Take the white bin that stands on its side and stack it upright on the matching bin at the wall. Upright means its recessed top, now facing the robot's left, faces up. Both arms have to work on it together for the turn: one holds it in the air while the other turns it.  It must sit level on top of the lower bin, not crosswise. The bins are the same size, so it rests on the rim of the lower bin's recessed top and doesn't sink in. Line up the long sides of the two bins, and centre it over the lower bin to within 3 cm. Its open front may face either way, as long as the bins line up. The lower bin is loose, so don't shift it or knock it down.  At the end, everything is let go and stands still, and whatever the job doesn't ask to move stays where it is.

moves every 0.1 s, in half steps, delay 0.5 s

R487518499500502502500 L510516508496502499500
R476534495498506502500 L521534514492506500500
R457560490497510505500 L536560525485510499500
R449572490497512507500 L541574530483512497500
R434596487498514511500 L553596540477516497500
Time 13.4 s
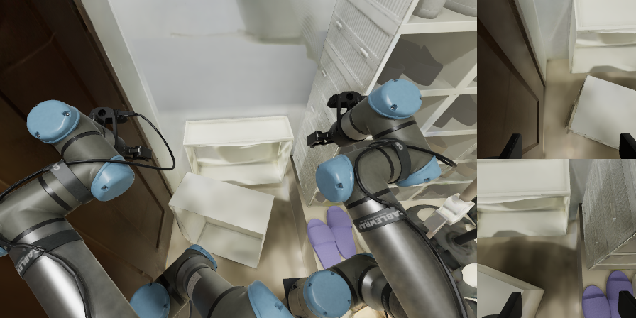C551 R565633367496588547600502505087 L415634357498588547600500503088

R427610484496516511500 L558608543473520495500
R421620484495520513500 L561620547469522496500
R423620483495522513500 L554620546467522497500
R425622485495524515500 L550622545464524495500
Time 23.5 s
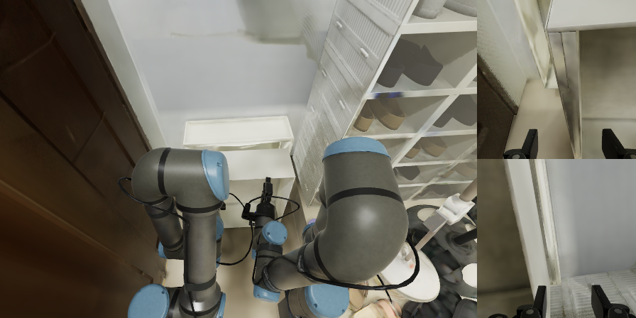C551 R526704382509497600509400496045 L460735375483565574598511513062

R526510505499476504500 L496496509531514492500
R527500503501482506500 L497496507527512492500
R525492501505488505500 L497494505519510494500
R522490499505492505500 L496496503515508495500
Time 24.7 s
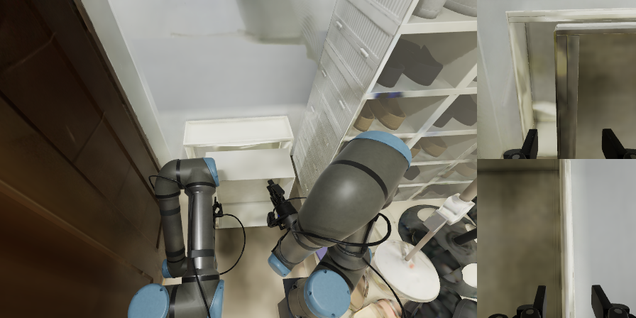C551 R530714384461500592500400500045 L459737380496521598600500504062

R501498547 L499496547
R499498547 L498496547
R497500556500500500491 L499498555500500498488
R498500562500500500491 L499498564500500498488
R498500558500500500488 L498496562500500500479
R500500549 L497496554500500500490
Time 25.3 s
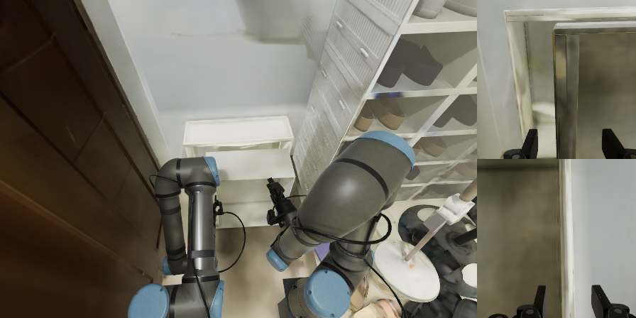C551 R530713388461500592500400500045 L459737383496521598600501504062

R500500529500500500464 L498496529500500500460
R501500514500500500468 L499498515502500500460
R500500500500500500469 L500498500502500500462
R500500500500500500485 L500500500500500500479
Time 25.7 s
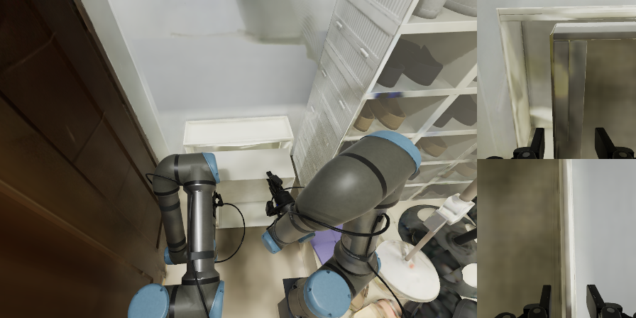C551 R529713398461500592500400500036 L459737393496521598600500504050

R500498502500500500493 L500500498498500500487
R500498502500500500493 L498500500500500500487
R500498502500500500493 L498500500500500500487
hold
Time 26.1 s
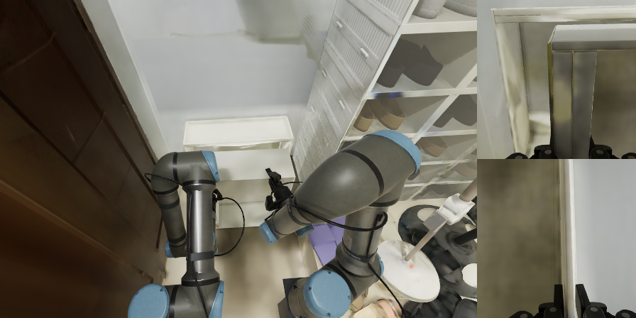C551 R529713402461500592500400500010 L459737398496521598600500504017

hold
hold
hold
hold
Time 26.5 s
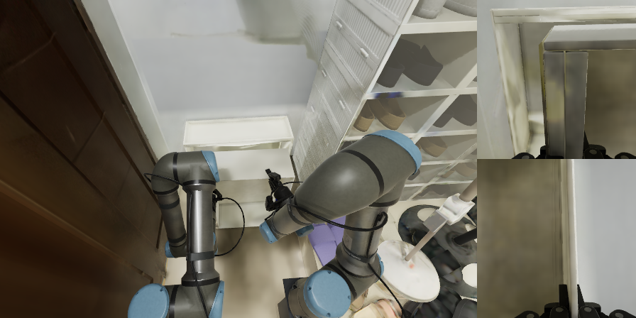C551 R529714402460500592500400500006 L459737398496521598600500504013

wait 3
R500488500 L500490500
R502480500 L500480500
R506466499501500504493 L502458498499500504490
R510460498499500506493 L502442498499500506490
R518446498500500512493 L508416498500500512490
R526438497499502516493 L512400500501500514490
R534432497501502522493 L518376500501500522490
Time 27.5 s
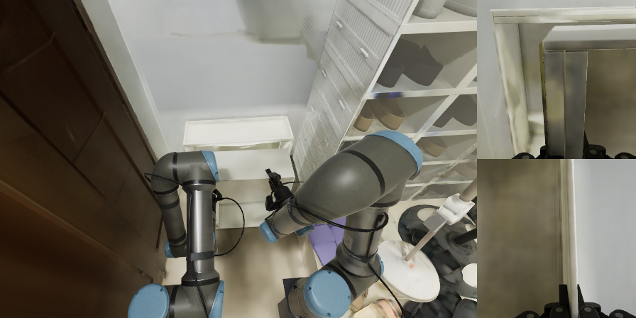C551 R529713402460500592500400500006 L459736398497521598600500504013

R538430496499502527493 L522366499499500525490
R542434495500502529493 L529358500500502529490
R542436495500502529493 L531358500502502528490
R542442495500502531493 L535360499502502530490
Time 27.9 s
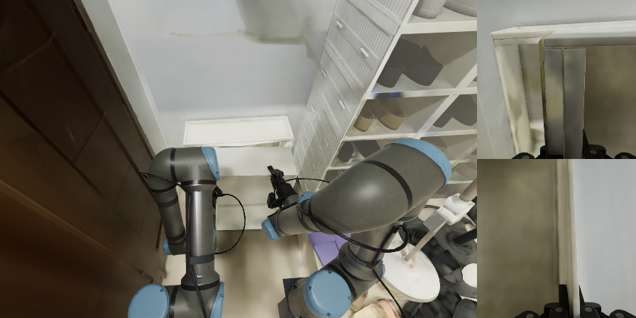C551 R532705402461499592504400501007 L460725398496521598600505503013

R542446495501502533493 L538360498501500533490
R540450496499502535493 L542360497501500535490
R540452494499500535493 L544360497501502535490
R536458495499500535493 L550362496501502535490
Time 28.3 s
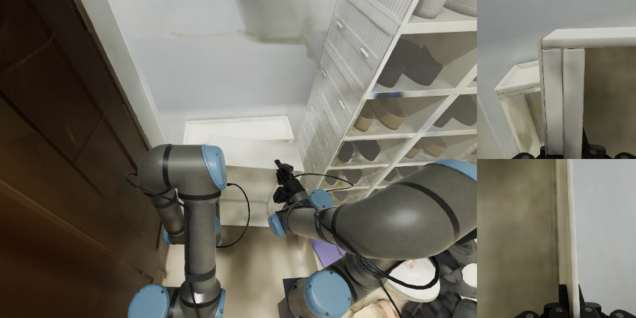C551 R538693401463493593521402501007 L464702398493521597598521502013

R533460493499500537493 L552362495501502536490
R529466494500500539493 L556364495502500538490
R527468494500500541493 L560366496502500538490
R522472496500500541493 L564368495500500541490
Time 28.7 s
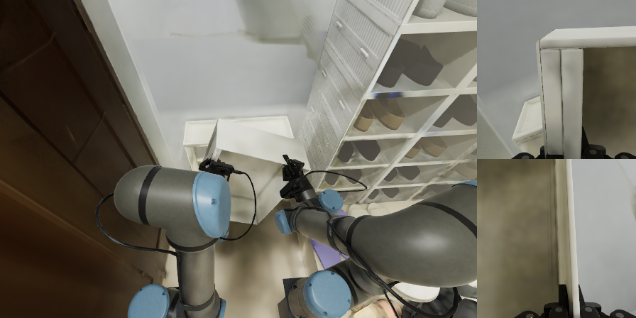C551 R546684400466486593540408501007 L472677398490520598591540501013

R518474496501498543493 L568368494501500543490
R510478498499498545493 L572372493499498545490
R504480501499496547493 L576374494501498547490
R493484504498496549493 L577382498499498547490
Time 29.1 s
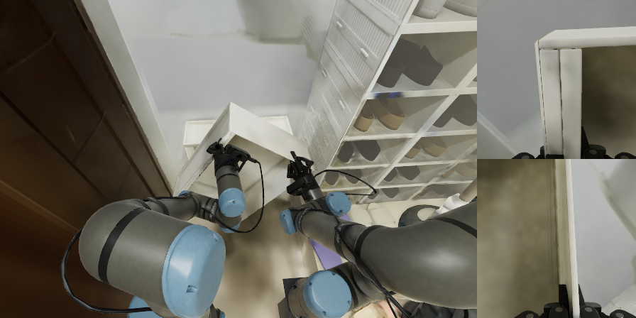C551 R552677399471479593560420501007 L481653397486517598579561501013

R489486506500496549493 L580388502500498549490
R480486514498494549493 L582396510498494549490
R478484521498492549493 L584402513498494549490
R479478539498490547493 L588410531497492546490
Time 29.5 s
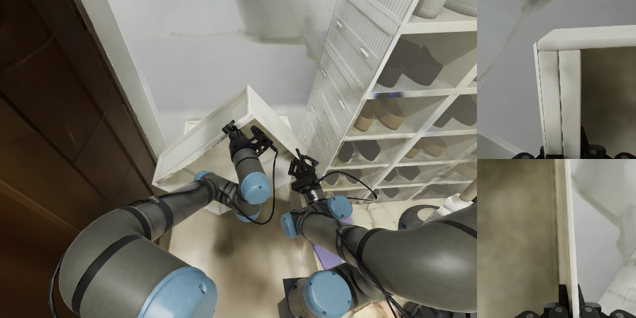C551 R555672399477472593580440501007 L494630397481513597560580501013

R486472552497490546493 L593414546497494544490
R509468574499492535493 L596428570499494533490
R528470586497494525493 L595444585497496525490
R549478600499498515493 L590466602499500515490
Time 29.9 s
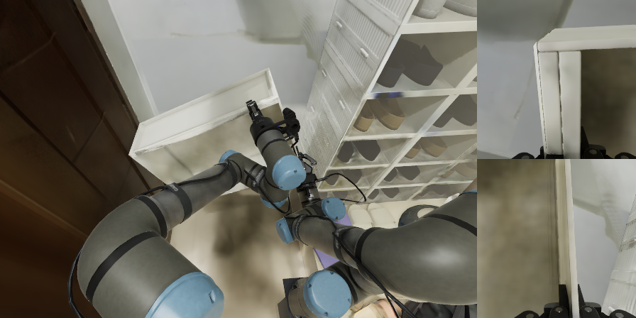C551 R554670401485466593594467504007 L508610398475507597532595501013

R557486607498500509493 L586476609498502511490
R558498615501504504493 L578492619499506506490
R553502620501504504493 L568500623499506504490
R535510611500504502493 L548508615500506502490
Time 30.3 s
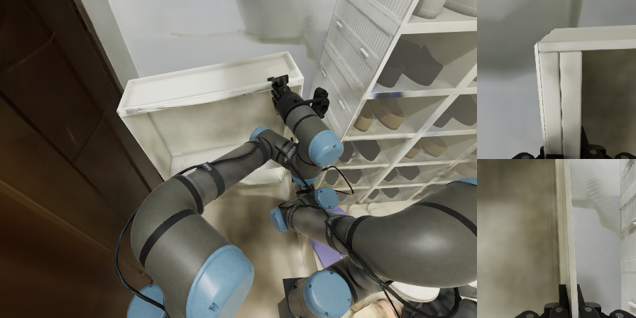C551 R554665411489464593599493509007 L524596407470501595507600501013

R523510600498502502493 L533510601500506502490
R506512576 L516512576
R500510561 L513510561
R496508538 L506508538
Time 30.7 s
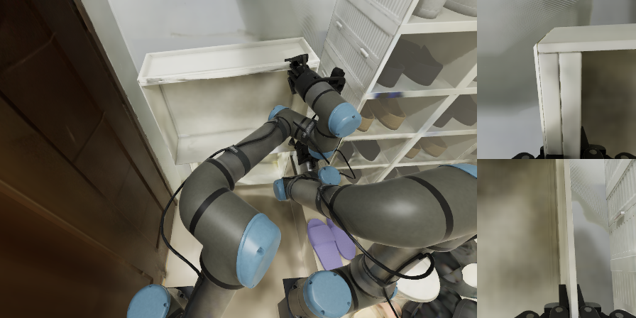C551 R564663430493464593600499507006 L539592427471500596501600500013

R495504527 L505504525
R494502511 L504502511
R493500507 L505500505
R494500501 L504500499
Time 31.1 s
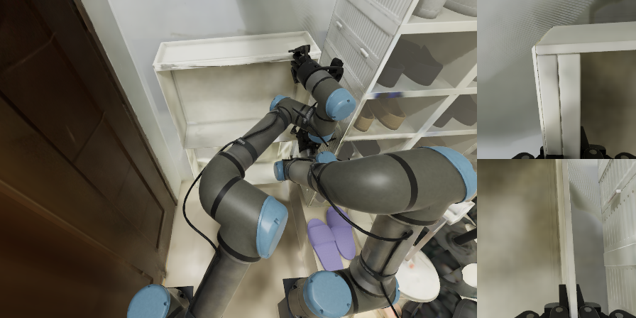C551 R569665447495465593600500505006 L544594445473500596500600500013

R494500501
R494500501
R494498501 L504498499
R494498501 L504498499
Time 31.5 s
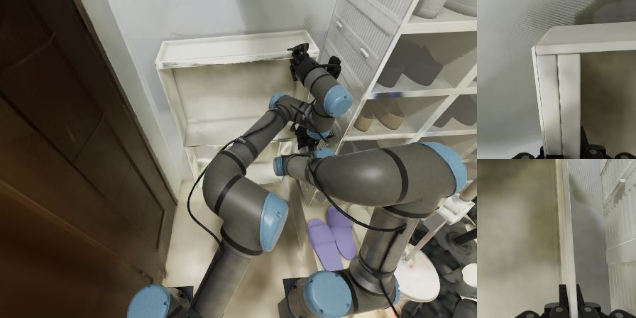C551 R569666452495465593600500505006 L544595449473500596500600500013

R494498501 L504498499
R491508514502500502493 L505506513
R490518529 L503516526
R488526533501500504493 L504524530500502502490
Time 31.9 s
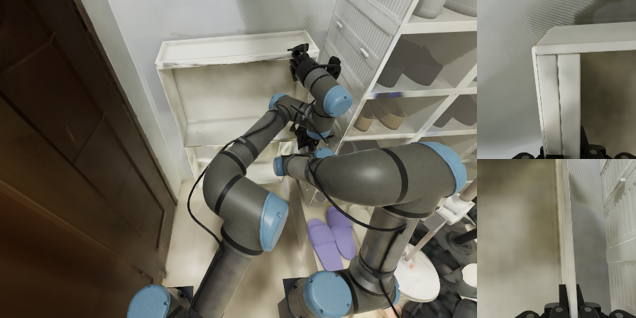C551 R569666452495465594600500505006 L544595449473500596500600500013

R487528527 L505526524501504504490
R489524517500500502493 L507522515
R490520512 L506520509
R493516506 L505516503
R493512504 L504512501
R492508502 L502508502
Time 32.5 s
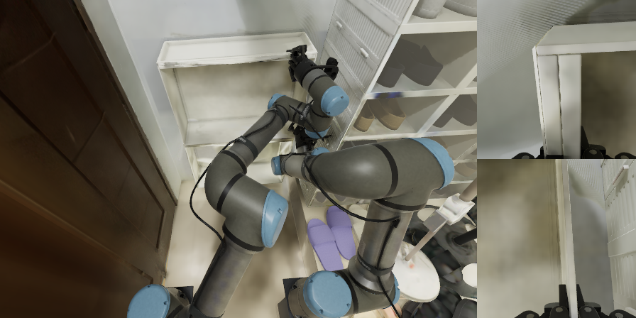C551 R569669456496464593600501504006 L544598453474500596499600500013

R494508501 L502508500
R494506501 L502506500
R494506501 L502506500
R496502501
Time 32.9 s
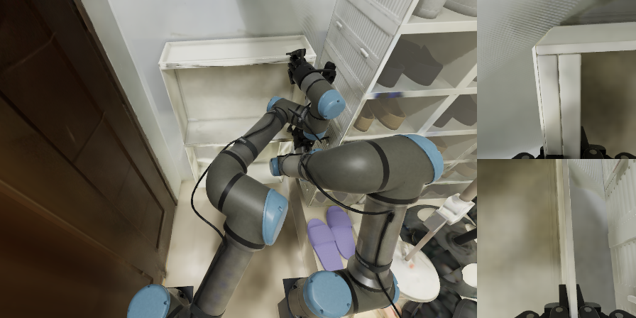C551 R568673458497464593600502504006 L545602455475499597498600500013

R496502501
R496502501
R496502501
hold
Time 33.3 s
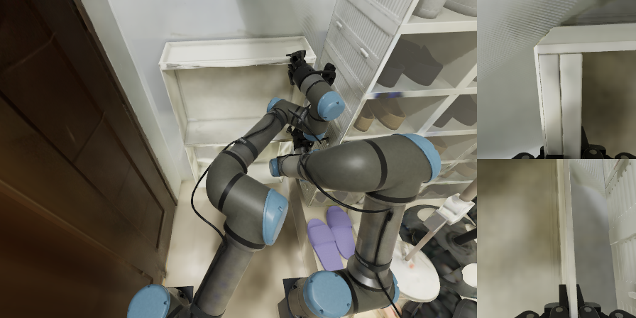C551 R568674458497464593600502504006 L545603455475499597498600500013

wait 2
R498500498500500502538 L500500500500500500540
R498500498500500502538 L500500500500500500540
R498498498500500502538 L502500500500500500540
R504502497500500500526 L500500498500500500535
R503502477500500500513 L501500477500500500522
R505500456 L501500457500500500509
R505500423 L503494424
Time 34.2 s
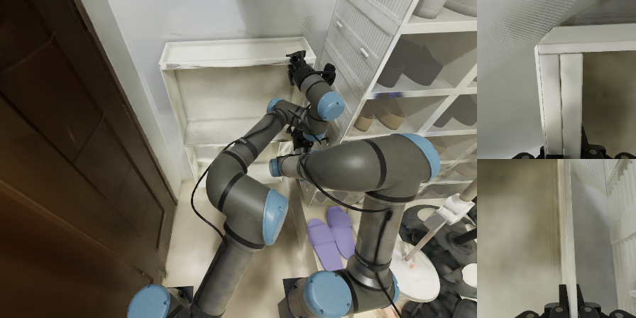C551 R567674458497464593600502504012 L545603455475499597498600500019

R505498407 L503494405
R504498399 L503494397
R505496405 L502494402
R503498426 L501492424
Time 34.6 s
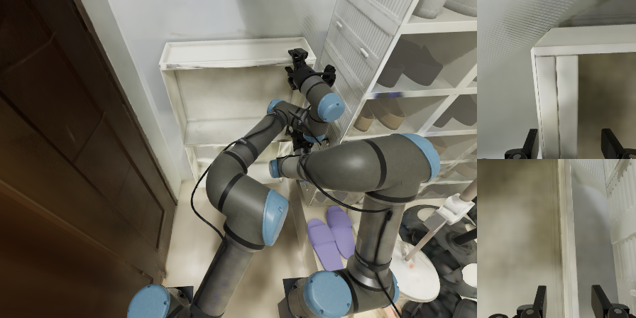C551 R567675456497464593600502505044 L546604453475500597498600500060

R503498444 L500494443
R501498473 L500494471
R500498488 L499496486
L498494498
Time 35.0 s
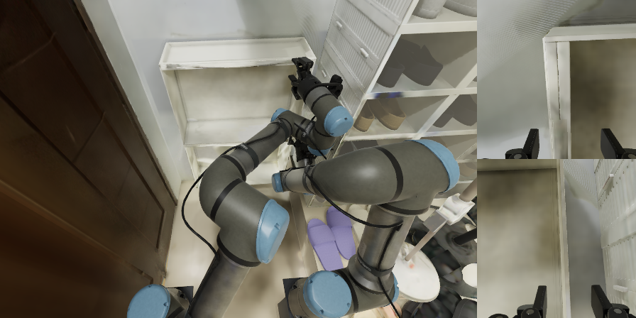C551 R568675439497464593600502505044 L547604437475500597498600500060

L498494498
L498496498
hold
hold
